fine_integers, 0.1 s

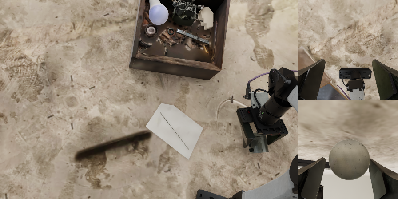R 228 -442 33, -33 -13 -94, 40 -92 -1, 79. L 269 447 310, 44 -1 -90, 0 -100 2, 87. Camera 11 3 866, 27 -9 -96, 30 -94 17
22799,-44182,3260,29652,6247,-5427,7853,26899,44717,30961,30452,125,7087,8700

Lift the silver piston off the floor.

23107,-44341,3146,29733,6103,-5190,3840,26894,44715,30964,30451,124,7086,8700
